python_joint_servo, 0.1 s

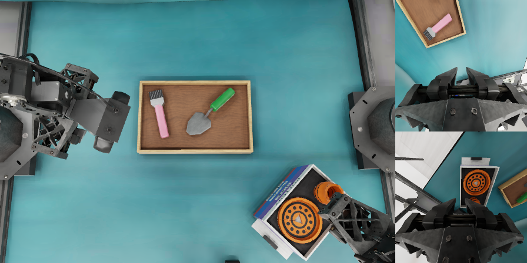R joints 44 -9 28 1 71 -1, -207 -257 162, -1 -1 -100, 70 71 -1, 26. L joints 0 -17 36 0 70 18, 0 212 153, 0 -1 -100, -95 31 0, 25. Camera -128 -3 673, 20 0 -98, -2 -100 0
right.servo_j([0.760, -0.155, 0.484, 0.011, 1.241, -0.017])
right.gripper.move(0.026)
left.servo_j([-0.007, -0.288, 0.633, 0.000, 1.222, 0.318])
left.gripper.move(0.025)

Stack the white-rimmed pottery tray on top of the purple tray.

right.servo_j([0.777, -0.211, 0.487, 0.016, 1.290, -0.022])
right.gripper.move(0.060)
left.gripper.move(0.060)
